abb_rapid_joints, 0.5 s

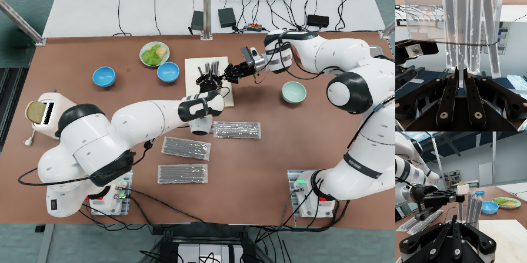R joints 15 37 6 -102 84 106 -128, 523 -63 191, -24 95 -20, 96 21 -19, 0. L joints -82 32 28 -111 113 132 26, 534 -14 233, 98 -16 -14, 16 99 -4, 9. Camera -54 28 1051, 31 3 -95, 0 -100 -3
T_ROB_R: MoveAbsJ [15.5,36.8,6.1,-102.5,83.8,105.8,-128.0], vmax, fine, tool0;
T_ROB_R: g_MoveTo 0.4;
T_ROB_L: MoveAbsJ [-82.0,31.7,28.0,-111.2,113.1,131.6,26.2], vmax, fine, tool0;
T_ROB_L: g_MoveTo 9.2;

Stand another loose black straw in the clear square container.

T_ROB_R: MoveAbsJ [15.7,38.5,5.9,-101.8,83.2,105.9,-128.3], vmax, fine, tool0;
T_ROB_R: g_MoveTo 0.0;
T_ROB_L: MoveAbsJ [-81.0,32.3,27.3,-110.3,113.1,131.2,25.7], vmax, fine, tool0;
T_ROB_L: g_MoveTo 0.0;
